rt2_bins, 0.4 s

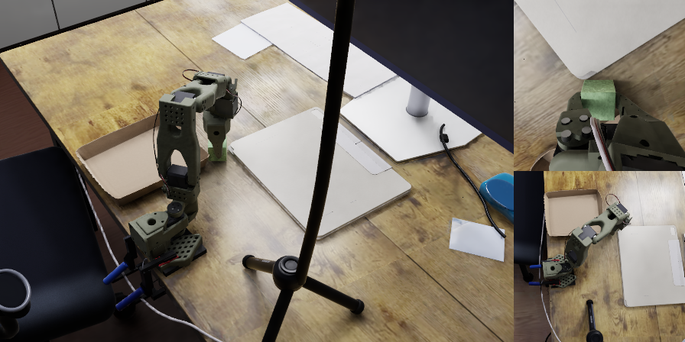R 172 121 26, 0 0 -100, -62 -78 0, 33. Camera -318 -604 797, 45 56 -69, 78 -63 0

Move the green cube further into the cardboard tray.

0 129 129 158 128 129 128 255
